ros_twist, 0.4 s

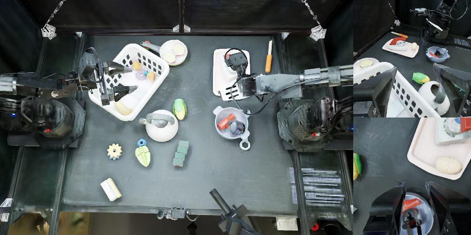R 97 -177 106, 33 22 -92, 37 -93 -9, 30. L 82 153 232, 27 -94 -19, -94 -30 14, 61. Camera -279 -2 925, 32 2 -95, 2 -100 -1

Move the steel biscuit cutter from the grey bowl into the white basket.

right_twist: {linear: {x: -0.096, y: -0.057, z: 0.015}, angular: {x: 0.27, y: 0.03, z: -0.21}}
right_gripper: {position: 0.030}
left_twist: {linear: {x: 0.000, y: 0.000, z: 0.000}, angular: {x: 0.00, y: 0.00, z: 0.00}}
left_gripper: {position: 0.061}
